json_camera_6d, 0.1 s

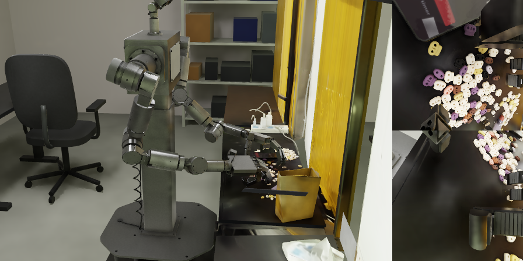R 212 208 1845, -3 66 75, -95 -26 18, 123, tips -60 -29 152, -101 -168 146, -81 -193 141, -5 -90 64. L 311 147 2012, -24 96 -12, 97 24 0, 124, tips -62 50 146, -92 188 127, -72 217 120, -11 105 32. Base. Camera 856, 0 -94 -34
{"right": {"position": [0.212, 0.208, 1.845], "rotation": [-0.312, 0.711, -0.631, -0.949, -0.256, 0.182], "gripper": 0.123, "thumb": [-0.060, -0.029, 0.152], "index": [-0.101, -0.168, 0.146], "middle": [-0.081, -0.193, 0.141], "ring": [-0.005, -0.090, 0.064]}, "left": {"position": [0.311, 0.147, 2.012], "rotation": [-0.032, 0.118, 0.993, 0.970, 0.243, 0.003], "gripper": 0.124, "thumb": [-0.062, 0.050, 0.146], "index": [-0.092, 0.188, 0.127], "middle": [-0.072, 0.217, 0.120], "ring": [-0.011, 0.105, 0.032]}, "base": [0.000, 0.000, 0.000]}

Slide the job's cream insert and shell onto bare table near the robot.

{"right": {"position": [0.203, 0.211, 1.838], "rotation": [-0.268, 0.712, -0.649, -0.962, -0.237, 0.137], "gripper": 0.123, "thumb": [-0.060, -0.029, 0.152], "index": [-0.101, -0.167, 0.146], "middle": [-0.081, -0.194, 0.141], "ring": [-0.006, -0.090, 0.064]}, "left": {"position": [0.319, 0.145, 2.018], "rotation": [-0.034, 0.120, 0.992, 0.970, 0.243, 0.004], "gripper": 0.124, "thumb": [-0.061, 0.050, 0.146], "index": [-0.092, 0.188, 0.127], "middle": [-0.072, 0.216, 0.120], "ring": [-0.011, 0.105, 0.032]}, "base": [0.000, 0.000, 0.001]}
